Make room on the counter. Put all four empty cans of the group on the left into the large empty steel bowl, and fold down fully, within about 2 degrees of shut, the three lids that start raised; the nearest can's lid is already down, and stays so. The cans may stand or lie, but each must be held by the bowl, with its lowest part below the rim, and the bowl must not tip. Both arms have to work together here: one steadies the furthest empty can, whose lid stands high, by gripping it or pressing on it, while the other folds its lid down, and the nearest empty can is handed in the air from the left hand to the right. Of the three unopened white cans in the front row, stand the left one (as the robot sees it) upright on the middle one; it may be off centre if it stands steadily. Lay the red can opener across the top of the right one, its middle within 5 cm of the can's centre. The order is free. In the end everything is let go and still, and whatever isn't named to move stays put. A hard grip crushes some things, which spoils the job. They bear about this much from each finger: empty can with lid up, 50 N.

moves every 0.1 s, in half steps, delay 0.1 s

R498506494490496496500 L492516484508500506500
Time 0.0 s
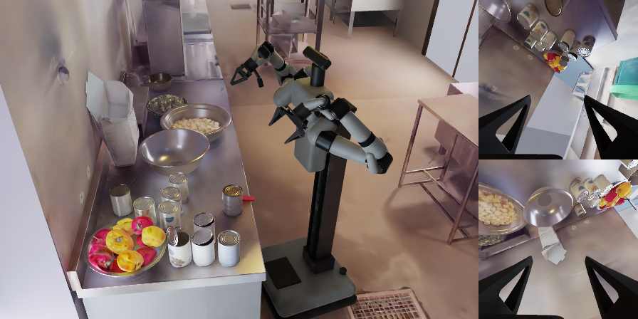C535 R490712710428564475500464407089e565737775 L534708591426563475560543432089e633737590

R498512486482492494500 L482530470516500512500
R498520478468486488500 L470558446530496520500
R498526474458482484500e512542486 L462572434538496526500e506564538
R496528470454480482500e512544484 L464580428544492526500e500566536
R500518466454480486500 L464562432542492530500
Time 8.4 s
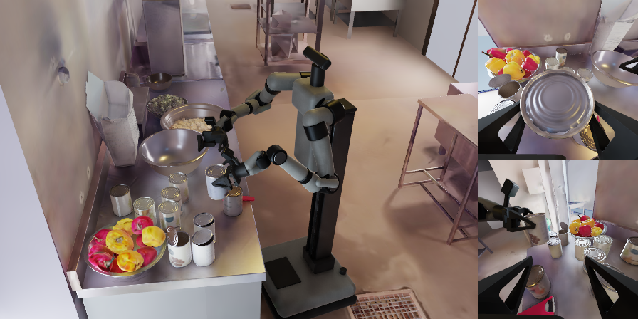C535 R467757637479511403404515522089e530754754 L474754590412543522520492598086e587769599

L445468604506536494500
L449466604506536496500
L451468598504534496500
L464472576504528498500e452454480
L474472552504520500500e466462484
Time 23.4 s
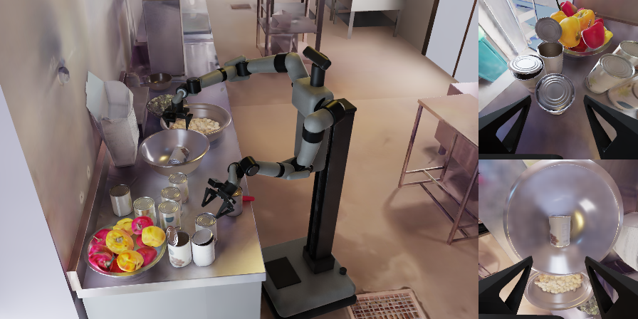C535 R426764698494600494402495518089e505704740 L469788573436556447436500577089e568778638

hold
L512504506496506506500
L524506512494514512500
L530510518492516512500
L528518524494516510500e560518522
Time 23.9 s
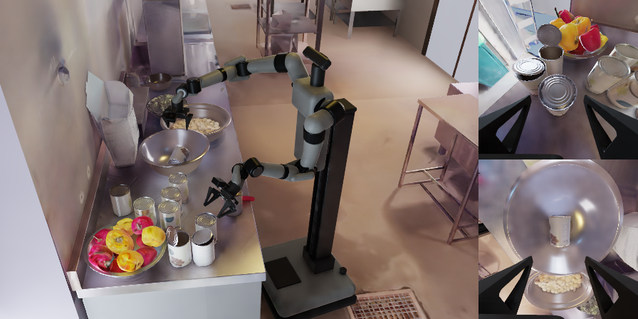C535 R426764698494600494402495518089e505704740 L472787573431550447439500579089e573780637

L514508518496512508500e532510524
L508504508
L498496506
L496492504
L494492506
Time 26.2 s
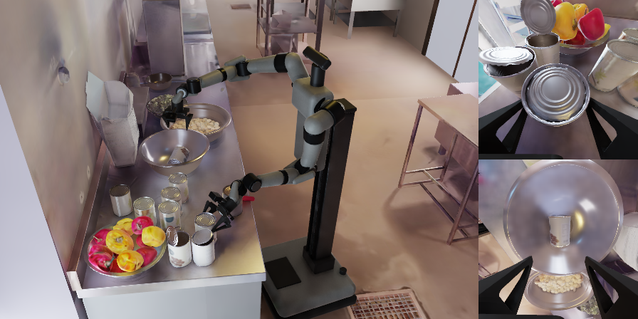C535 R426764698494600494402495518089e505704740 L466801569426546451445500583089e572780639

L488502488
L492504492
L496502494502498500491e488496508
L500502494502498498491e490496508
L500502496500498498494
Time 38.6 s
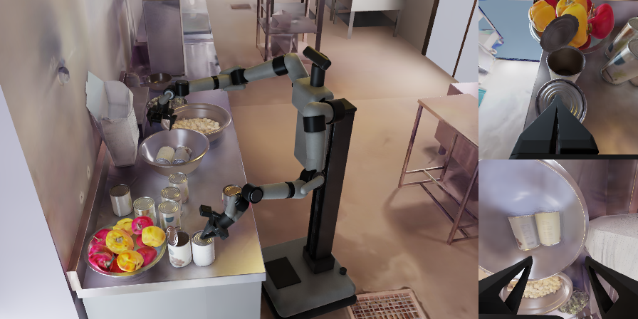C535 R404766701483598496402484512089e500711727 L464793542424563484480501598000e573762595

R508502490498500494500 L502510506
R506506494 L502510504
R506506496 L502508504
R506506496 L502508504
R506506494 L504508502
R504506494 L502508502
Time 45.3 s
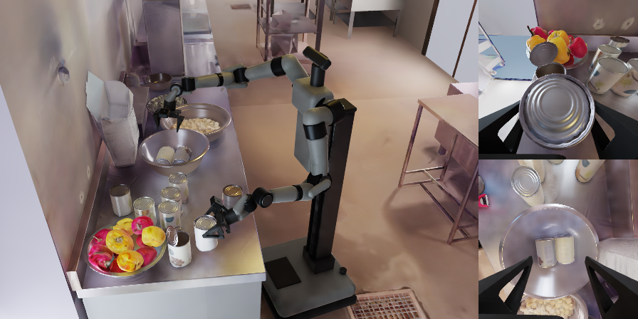C535 R417760684487593467401491514089e504715738 L464786553409539487486499599086e582772604

R578496440452506498500 L514406586504526498500
R580504434452506498500 L510408590504528498500
R582512434452506496500 L499418602504532498500
R584516430452504496500 L493426608504534498500
R584520426452504496500 L481428622506538498500
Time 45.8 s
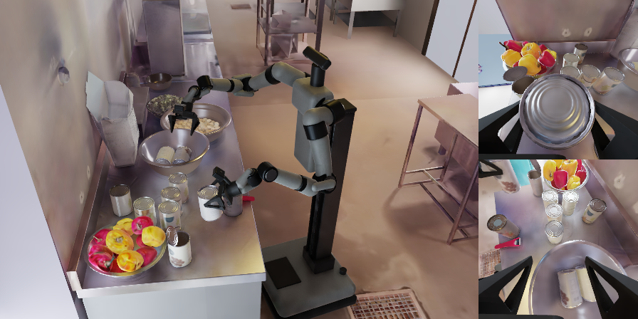C535 R436754667483570430402498522089e514735749 L467766575410543509507495600086e585769600

R588520422450504494500 L477438624506540496500
R586518422448504494500 L475444624506540496500
R584516420446504498500 L475444624504538498500
R580514424448504498500 L475446620506538498500
R576514430452504496500 L477448614506536498500
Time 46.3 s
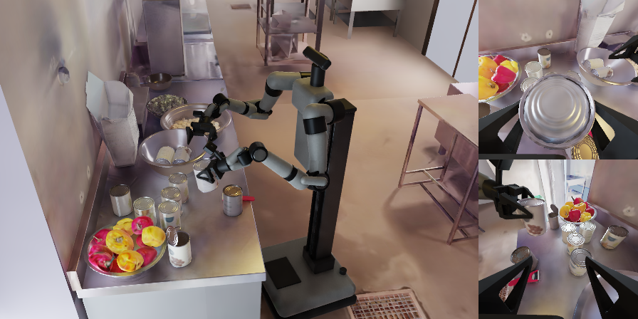C535 R456757647481533408403508523089e531763743 L461755605420546538538490592086e576763595

R558510446464502496500 L484458584506528498500
R538506464474504498500e544524490 L490464564506522500500
R514500486488504502500e516506502 L496482530504510500500
R508502494 L502488518502506500500
R504504500 L504492510
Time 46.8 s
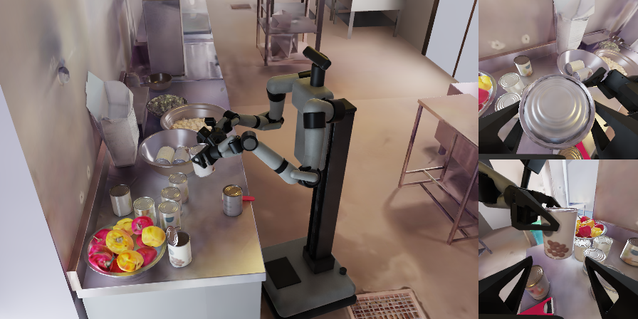C535 R466758637479509403403514522089e544774737 L457749619428547551552487585086e568757593

R504502500 L504492510
R504502500 L504492510
R502504500 L504492510
L504492508
L502494506
L502496502
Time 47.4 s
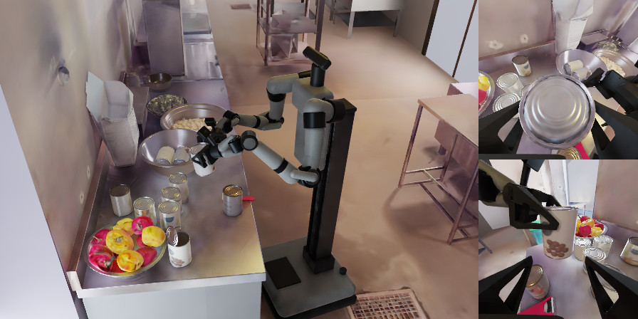C535 R467758637479510403404515522089e544774737 L457749620429547552553486584086e568757593

hold
hold
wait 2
R498502482
R494504464
R488502450
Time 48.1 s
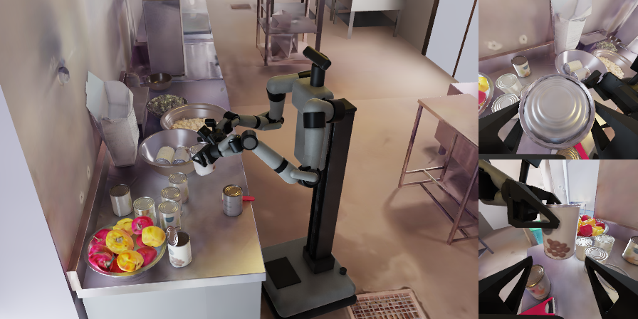C535 R467759635480510403404516521089e543774737 L458748621429546553553486583086e568757593

R482494452
R486492458
R486494468
R486496472e476490486
R488494470e476490486
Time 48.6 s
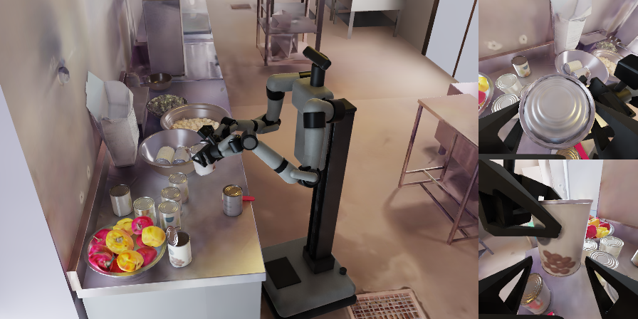C535 R465761625480510403404516521089e539774730 L458748621429546553553486583086e568757593

R490494470
R490494470
R490494472
R490492478
R492492484
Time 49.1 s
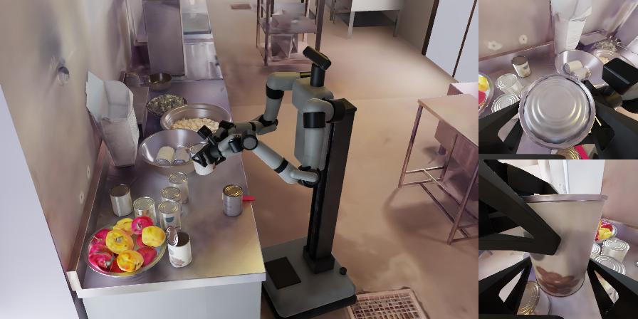C535 R464762619480511403404516521090e535772727 L458748621429546553553486583086e568757593

R494492488
R496494492500502502490
R496494494500502502490
R498494494500500502494
R500494494500500502494
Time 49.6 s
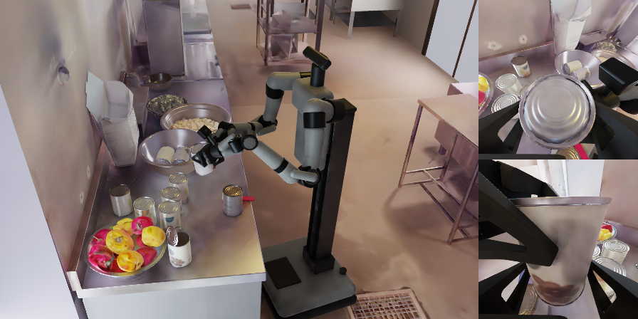C535 R463761617479510403404516522086e534772725 L458748621429546553553486583086e568757593

R500494494500500502494
R500494496500500502504
R498494496
R500496496
R500496498
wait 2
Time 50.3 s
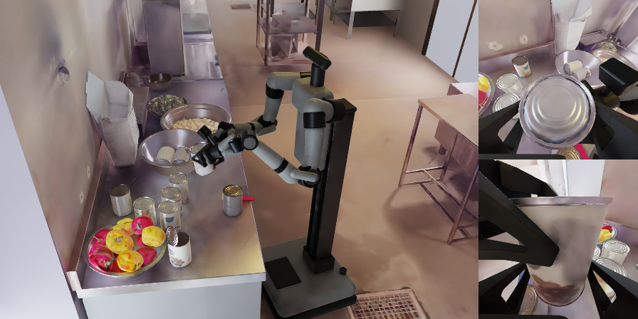C535 R463761617479511403404516522086e534772725 L458748620429546553553486584086e568757593

L500502502500500500514
L502502500
L518500490
L532496478
R498502502 L552494468
R496504504 L562502460
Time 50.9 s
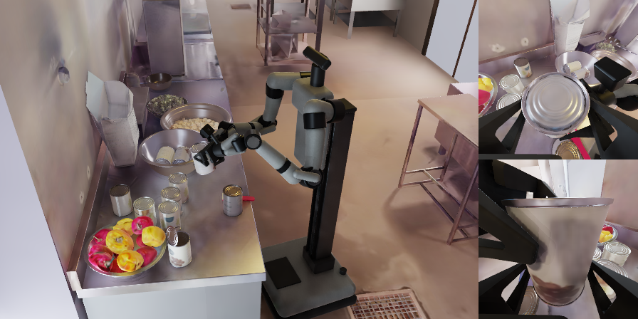C535 R463760616480510403404515522086e534772725 L461745618428545553554487583090e571758592

R492506524510498498500 L552524432500488498500
R490508542522496498500 L537544406498476500500e570518492
R484504572536490496500 L509568398496466502500e556526506
R486500588544486494500 L485580392492458502500
R475500602550486498500 L473582388494454504500
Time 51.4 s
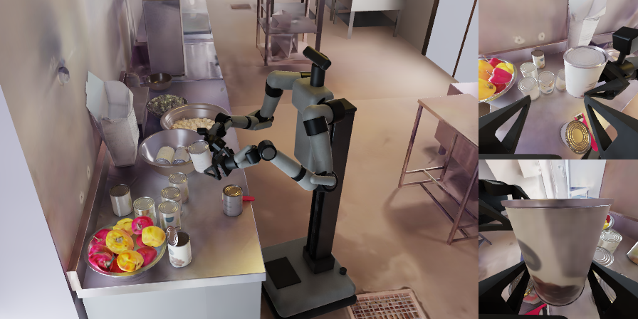C535 R460763627483529406403514522086e528766732 L469753599420545539539490591090e584762591

R481504600550484496500 L471578390496454504500
R479504604550486494500 L473578392496454504500
R475504608552488494500 L473576394494456504500
R473506610554488494500 L473578394494456504500
R475506608554488494500 L475578394494456504500
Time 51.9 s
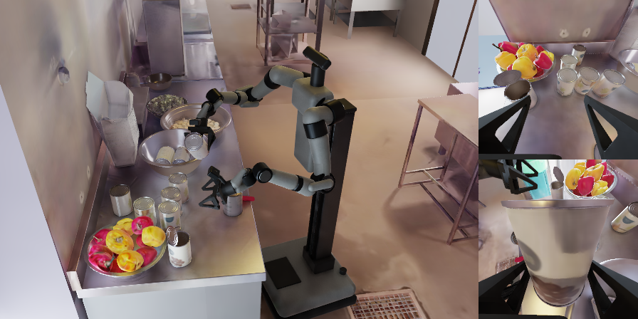C535 R454765653496568427402510515086e516742747 L461771572409542503502496600090e583769599

R471504612554490496500 L475570402494458506500
R469500612552490496500 L475566406496460506500
R469496612552490496500 L476540428496470504500
R469492610552488496500 L484526448496478502500
R471498606550488496500 L492504468496488504500
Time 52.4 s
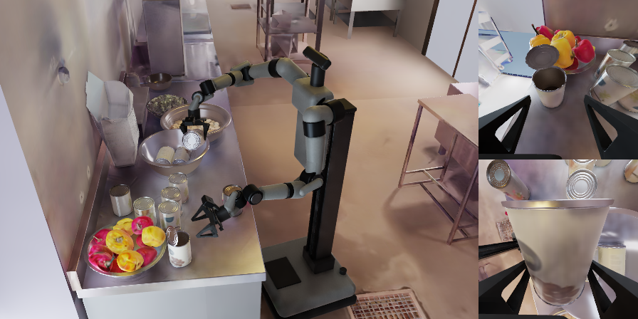C535 R448769681506594467401510510086e511715751 L456789551412539474471499596090e574771606

R471508604548490496500 L500500484498494502500
R480552578534492496500 L504498488
R490590546518494496500 L504500488
R502606522506496496500 L504500488
R508602514 L504500488
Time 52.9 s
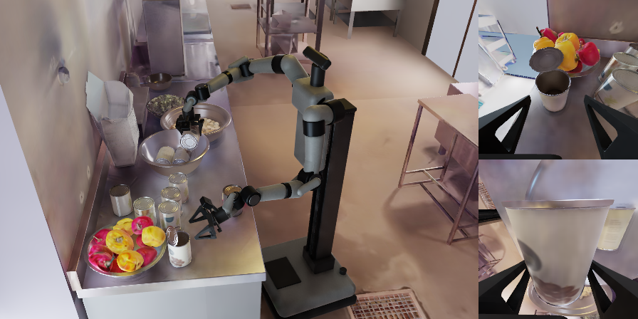C535 R442779701508600497400508506086e509709748 L455789549412537471469499595090e572770606

R506568508 L504500490
R502544502 L502500496
R498530500
R498530500
R500522500
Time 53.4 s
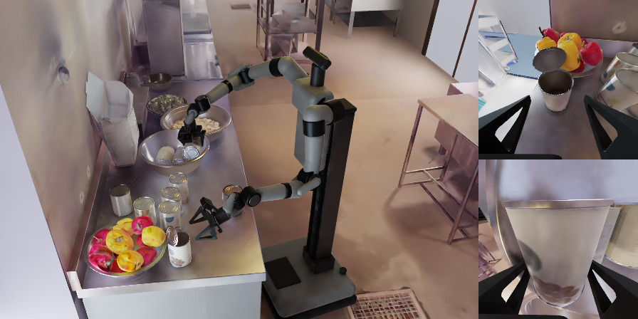C535 R443794702509600498401510505086e509717747 L455789548412537470468500595090e572770607

R502512500
hold
hold
hold
R498500500500500500514 L492522494
R498500500500500500505 L484542490
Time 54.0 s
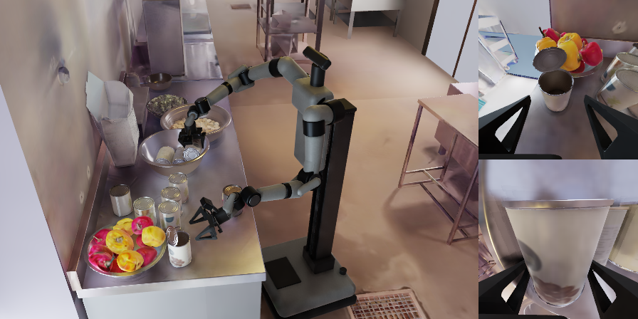C535 R443796702510599498401510505086e509718747 L455790548412537470467500594090e572770606

R500498500 L476550492
R500496500 L468538496
R500486502 L466516500
R500474502 L468504504
R498462502 L468498502
